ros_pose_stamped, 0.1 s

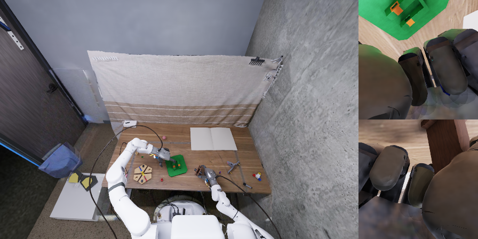R 470 -135 57, 37 61 -70, -86 51 -1, 60, tips -19 -132 239, -18 -199 239, 4 -138 136, 28 -137 128, 36 -151 114. L 504 151 166, 0 -1 -100, 33 -95 1, 95, tips -67 117 222, -70 226 219, -24 140 124, -1 144 121, 16 150 113. Camera -42 73 1317, 67 -2 -74, -2 -100 1
right_pose: {position: {x: 0.4703, y: -0.1353, z: 0.0568}, orientation: {x: -0.459, y: 0.800, z: 0.186, w: 0.338}}
right_gripper: {position: 0.0595}
right_thumb: {thumb_x: -0.0190, thumb_y: -0.1318, thumb_z: 0.2391}
right_index: {index_x: -0.0179, index_y: -0.1988, index_z: 0.2391}
right_middle: {middle_x: 0.0037, middle_y: -0.1383, middle_z: 0.1360}
right_ring: {ring_x: 0.0283, ring_y: -0.1368, ring_z: 0.1278}
right_little: {little_x: 0.0363, little_y: -0.1509, little_z: 0.1140}
left_pose: {position: {x: 0.5037, y: 0.1507, z: 0.1664}, orientation: {x: 0.986, y: 0.166, z: -0.001, w: 0.007}}
left_gripper: {position: 0.0949}
left_thumb: {thumb_x: -0.0675, thumb_y: 0.1173, thumb_z: 0.2216}
left_index: {index_x: -0.0700, index_y: 0.2265, index_z: 0.2193}
left_middle: {middle_x: -0.0242, middle_y: 0.1402, middle_z: 0.1244}
left_ring: {ring_x: -0.0008, ring_y: 0.1442, ring_z: 0.1214}
left_little: {little_x: 0.0160, little_y: 0.1504, little_z: 0.1132}

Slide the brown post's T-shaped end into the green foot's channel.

right_pose: {position: {x: 0.4730, y: -0.1322, z: 0.0539}, orientation: {x: -0.459, y: 0.800, z: 0.186, w: 0.339}}
right_gripper: {position: 0.0619}
right_thumb: {thumb_x: -0.0189, thumb_y: -0.1321, thumb_z: 0.2390}
right_index: {index_x: -0.0177, index_y: -0.1983, index_z: 0.2391}
left_pose: {position: {x: 0.5037, y: 0.1509, z: 0.1664}, orientation: {x: 0.986, y: 0.166, z: -0.001, w: 0.007}}
left_gripper: {position: 0.0950}
